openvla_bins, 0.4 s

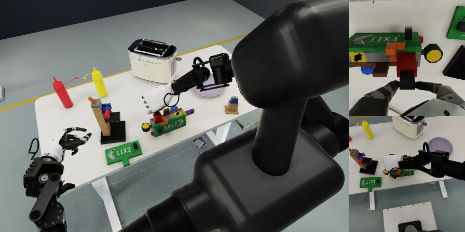R -74 -22 903, -12 45 89, -90 32 -28, 21, tips -21 119 184, -22 163 203, -34 117 152, -55 123 145, -76 129 139. L -305 56 755, 71 -42 56, -70 -36 62, 28, tips 21 131 171, 22 195 183, 30 145 130, 52 150 125, 74 154 119. Camera 811, 0 -66 -75

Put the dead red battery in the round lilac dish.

119 106 113 110 124 153 0 128 128 128 128 128 128 128 128 128 128 128 128 128 128 128 128 128 128 128 128 128 89 128 128 128 128 128 128 128 128 128 128 128 128 128 128 128
